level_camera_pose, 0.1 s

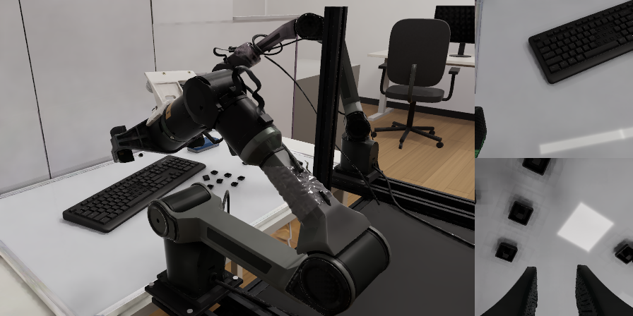R -8 397 1086, 14 99 -1, 9 -1 100, 24. L -153 227 631, -56 55 62, 76 5 64, 100. Camera 480, 0 36 93, 100 0 0
R498599521514599499509499600024 L462557408444555562576505564100

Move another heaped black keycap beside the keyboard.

R501598529512599503503497600024 L462557408444555562576504564100
